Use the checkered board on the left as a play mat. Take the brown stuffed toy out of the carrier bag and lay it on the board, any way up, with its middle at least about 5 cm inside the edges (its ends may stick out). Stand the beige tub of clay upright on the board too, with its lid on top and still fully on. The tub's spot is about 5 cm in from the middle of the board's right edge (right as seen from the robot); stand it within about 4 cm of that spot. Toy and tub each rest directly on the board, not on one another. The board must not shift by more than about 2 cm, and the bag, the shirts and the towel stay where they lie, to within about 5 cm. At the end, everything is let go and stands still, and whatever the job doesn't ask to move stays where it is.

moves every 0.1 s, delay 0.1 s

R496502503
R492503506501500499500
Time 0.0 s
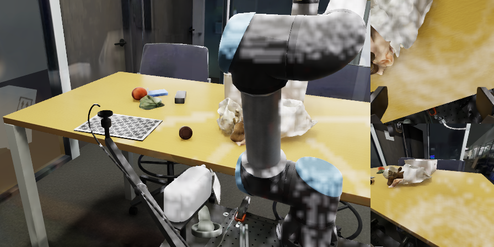C523 R589567520502600501572499431085

R480508515503499497500
R469512524505498496500
R453520536507497494500
R440525545509497493500
R431533554511497491500
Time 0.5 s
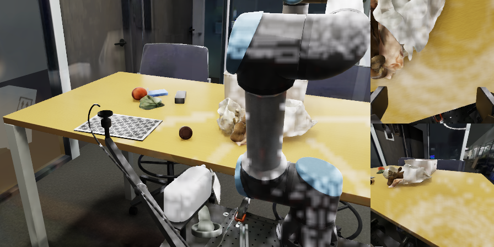C523 R581569527506600506573500432085

R425540559512496490500
R430550560513496489500
R436559560514495489500
R453563551513496489500
R469564543512496490500
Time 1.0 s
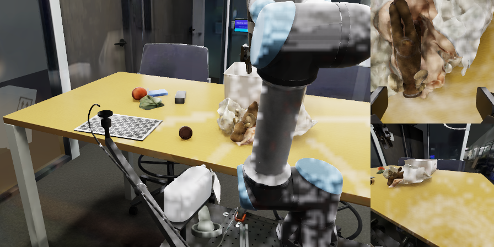C523 R562582545517597520576500435085

R483554530509497492500
R493545520507498494500
R498531511504498496500
R500520505502499497500
R500513501
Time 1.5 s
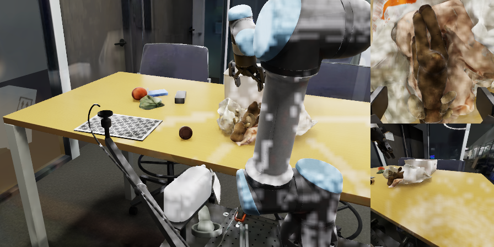C523 R558594553522593529578501437085

R500508500
R500506499
R500505498
R500505498
R500504499
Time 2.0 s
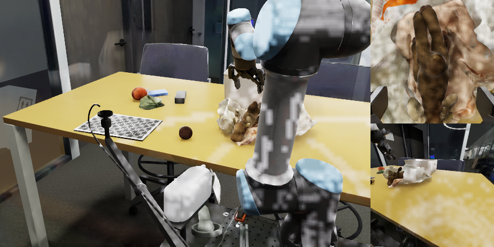C523 R558596554524593529578500437085

R500502499
hold
hold
hold
hold
R501504501500500500488
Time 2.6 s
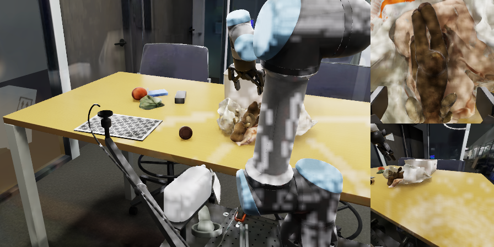C523 R558597553524593529578499437085

R502508503500500500488
R504522507500500501488
R507535510
R511550514501499501500
R514561518
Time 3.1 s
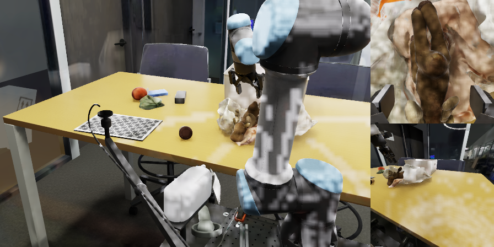C523 R558601554523593529578500437073

R514561518
R514558517
R512546514
R510536511
R507524507
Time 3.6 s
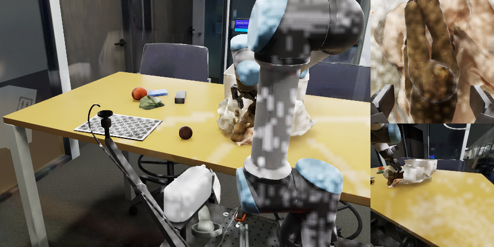C523 R562618559523593530579500438073

R505515505
R503509503
R502505502
R501503501500500500460
R501502501500500500460
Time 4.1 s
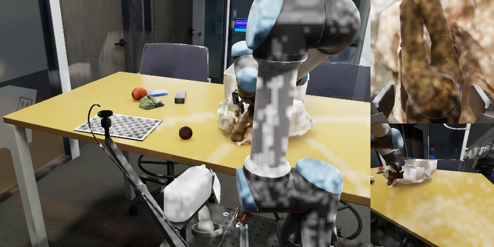C523 R563623561523593530579501438073

R501501501500500500460
R501501500
R501501500500500500460
R501501500500500500460
R500495500500500500460
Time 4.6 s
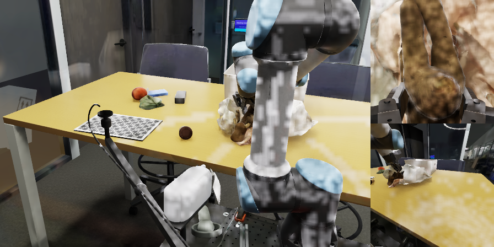C523 R564623561523593530579501438046

R500489500499500500460
R500473500499500500460
R500458500
R500441501
R500430501
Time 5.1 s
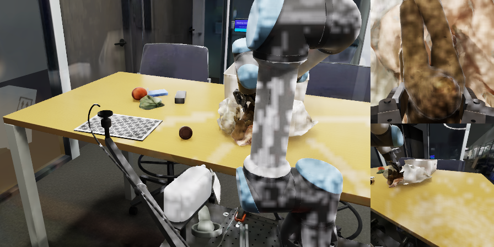C523 R564618561523593528579500438046

R500435501
R499443500
R499460500
R499473500
R499483501
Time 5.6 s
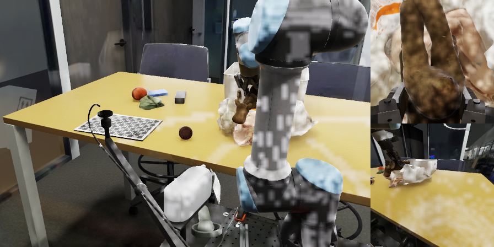C523 R564602561523593528579500438045

R499489501
R499492501
R499493501
R499494501
R499496501
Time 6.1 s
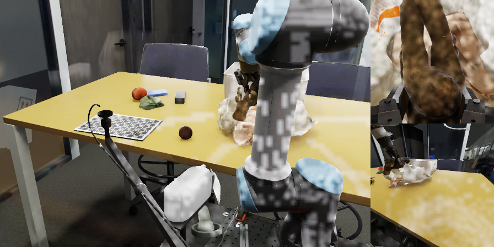C523 R564601561523593528579500438045

R499497500
hold
hold
hold
hold
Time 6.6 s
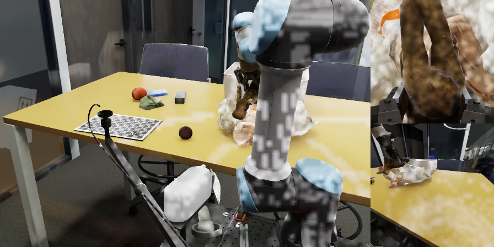C523 R564599561523593529579500438045

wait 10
R497497501
R493493502
R480482504500498501490
R468473507500497502490
R445468511499496503490
R426467515499494504490
R407475518499493504490
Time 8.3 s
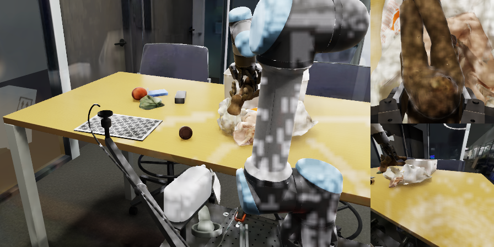C523 R556595562521593529580501440045

R394483520498493505490
R387493521498492505490
R382501521498492505490
R381509521498492505490
R380515521498492505490
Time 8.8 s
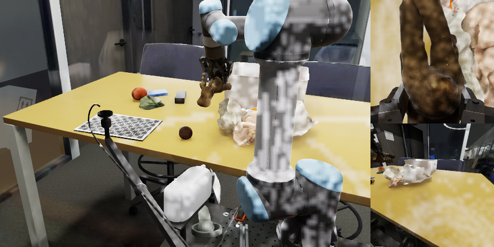C523 R526591569514595529584503446045

R381521521498493505490
R381525521499493505490
R382528521499493505490
R382530521499493505490
R382530521498493505490
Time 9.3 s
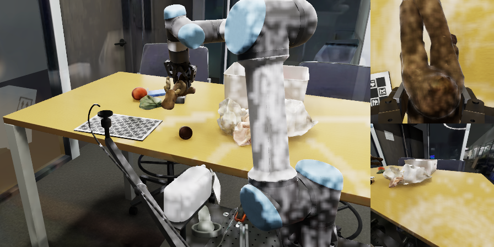C523 R491597576508596528588507452045

R382531521498493505490
R382531521498493505490
R382532521498492505490
R384535520498493504490
R386538520498493504490
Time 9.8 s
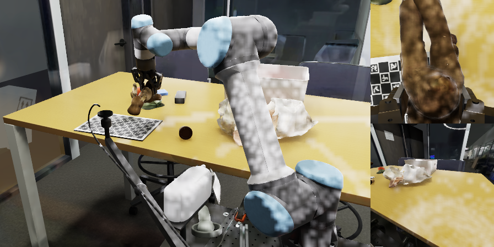C523 R456607583501597526591510459045

R400543517498493504490
R414548514498493504490
R437546509499494504490
R456543506499495503490
R474535503500497502490
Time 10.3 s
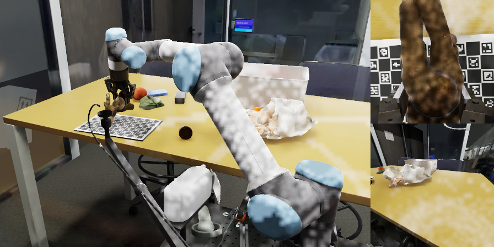C523 R427621589495597524593513466045

R485528502
R492519501
R495512501
R497507500
R498504499
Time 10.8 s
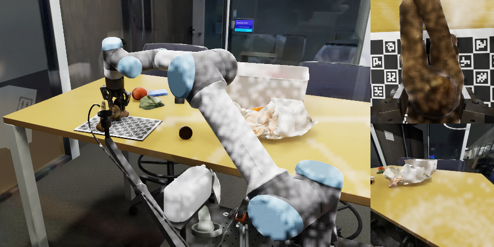C523 R424627590494597524593514467045

R498503499
R499503499
R499502499
R499502499
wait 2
R500501500499500500540
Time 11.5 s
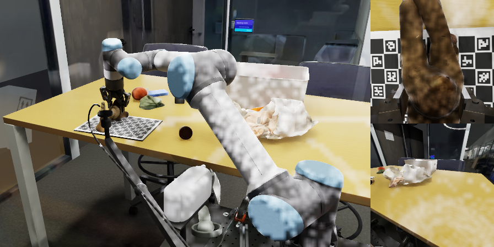C523 R423628589494597524593514467045

R500501500499500500540
R500501500499500500540
R500501500500500500540
R501501501500500500538
R501499501500500500523
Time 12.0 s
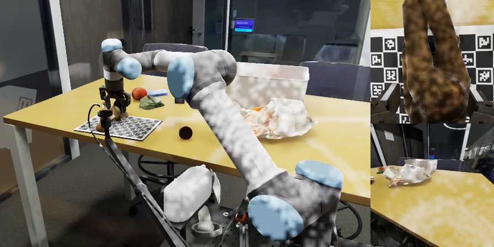C523 R423628589494597524593514467069

R501494500500500500509
R502488498
R505473494
R507458491
R523445485502496499500
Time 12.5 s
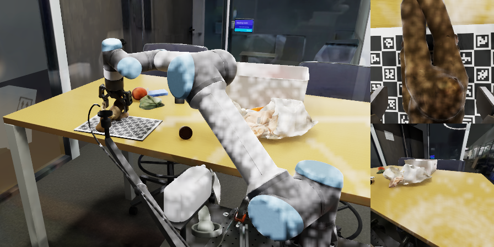C523 R424627588494597523593513467085

R539437481503492498500
R561446469505488497500
R579458460505486496500
R591472451506485496500
R599483445506484496500
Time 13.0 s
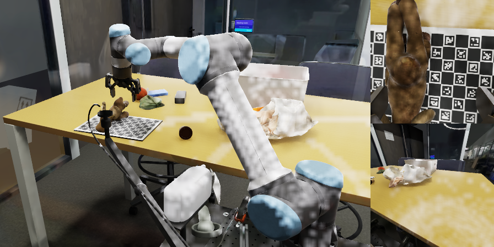C523 R436613581494597525596512476085

R602491441506483496500
R604495439506483495500
R604498438506483495500
R604500438506484495500
R601506442506484495500
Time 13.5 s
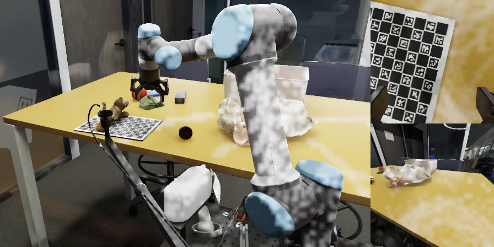C523 R466611563494596529600508494085

R598513445506484495500
R581524460505484495500
R564532473505484496500
R542532486504487496500
R525528495504489497500
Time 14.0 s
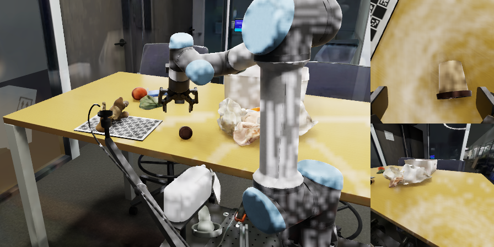C523 R492616549494594532599502511085

R514519499503493498500
R507510501502496499500
R504505501
R502501501
hold
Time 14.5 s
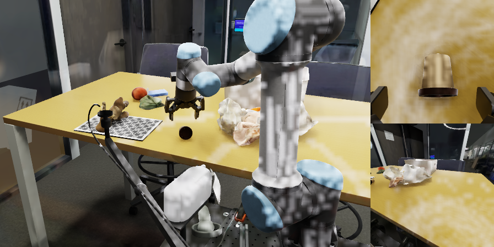C523 R496622548494594534598500519085

hold
hold
R502503503501500500488
R503507505501500501488
R503518511501499501488
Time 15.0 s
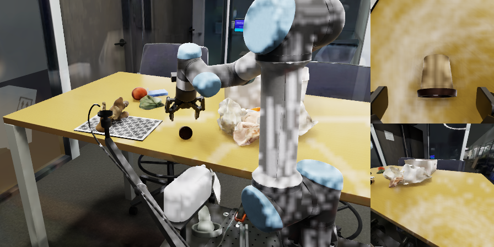C523 R497623548494594535598500519085

R503529515
R502536517
R500540517
R499535514
R498529511
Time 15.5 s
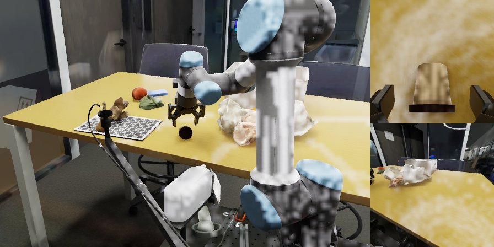C523 R497631552493593535598500520073

R499520508
R499513505
R499508503
R499505501
R500503500500500500460
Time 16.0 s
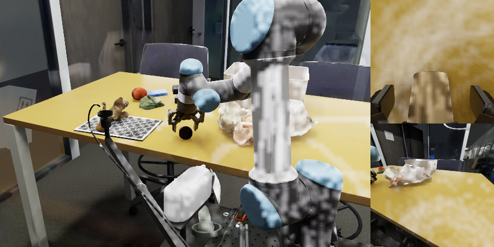C523 R497636555492593535598500520073

R500502500500500500460
R500501500500500500460
hold
R500500500500500500460
R500500500500500500460
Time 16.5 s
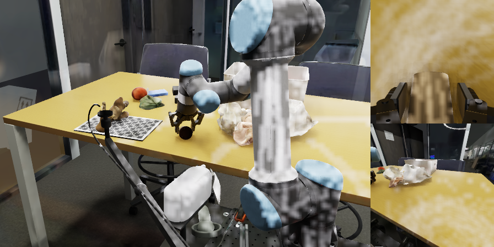C523 R497637555492593535598500520039

R500496500500500500461
R500491500500500500461
R500481500500500500461
R500471500
R499467501
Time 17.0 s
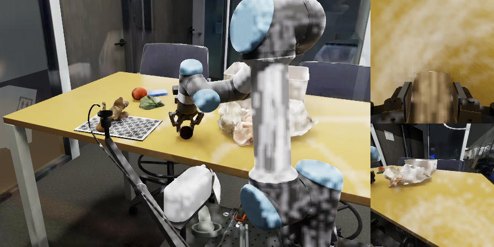C523 R497635554493593535598500520039

R499467501
R499474502
R499481502
R499487502
R499491502
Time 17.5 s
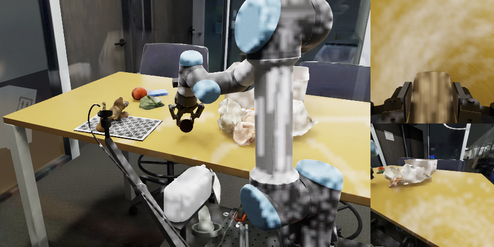C523 R497629554493594535598500520039

R499493502
R499495502
R499496501
R500498501
hold
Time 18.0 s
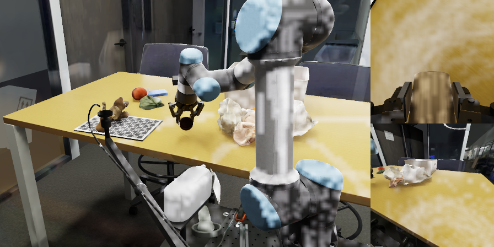C523 R497627555492593535598500520039

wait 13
R497500500498501500490
R494499501496502501490
R485496504490506502490
R477492508486508504490
R464489512478513506490
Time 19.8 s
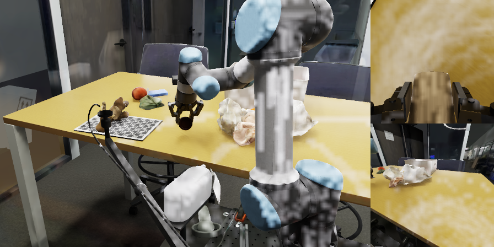C523 R495627555492595531599502517039

R455486515471517508490
R448485517466520509490
R444485518462522510490
R444486518460524511490
R445488518458525511490
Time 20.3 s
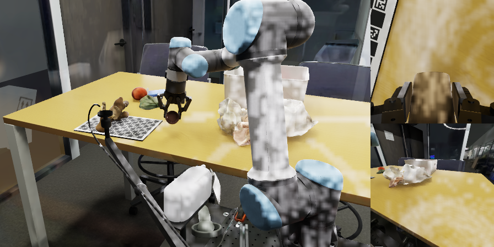C523 R483625560487599504599513498039

R448491517457525511490
R451494517457525511490
R451498517457525511490
R451501517458525511490
R451507518458525511490
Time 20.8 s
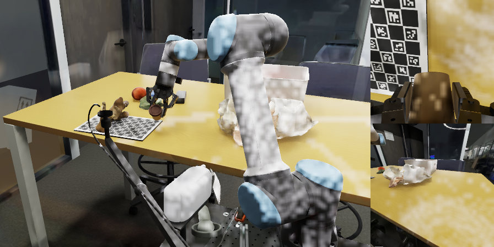C523 R467623565472590467593517467039

R452511518458525511490
R460517515459524511490
R468521512461523511490
R479525509469519508490
R487527506477514506490
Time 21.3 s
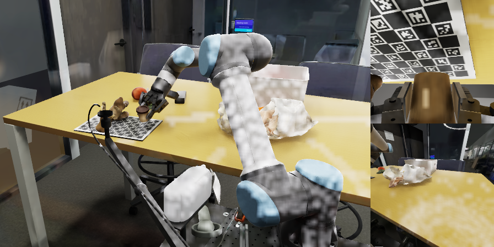C523 R455627569450565442579507439039

R493525505486509504490
R497521503492505502490
R498515502496503501490
R499510501
R500505500
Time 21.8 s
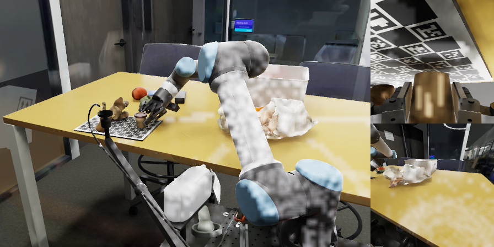C523 R452634570442553439573500431039

R500503500
hold
hold
hold
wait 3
R500500500500500500540
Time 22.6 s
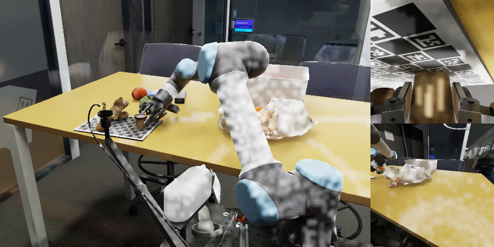C523 R452635570441553439572500431039

R500500500500500500540
R500500500500500500540
R500500500500500500540
R503496503500500500540
R506492507500500500529
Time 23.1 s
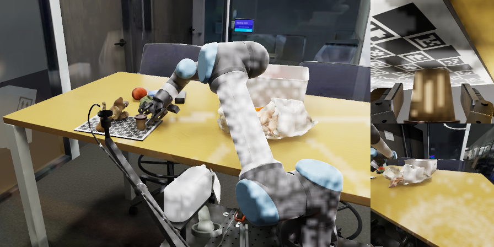C523 R452635570441553439572500431064

R513481514500500500514
R519472521500500500506
R520459522
R520450522
R515452517
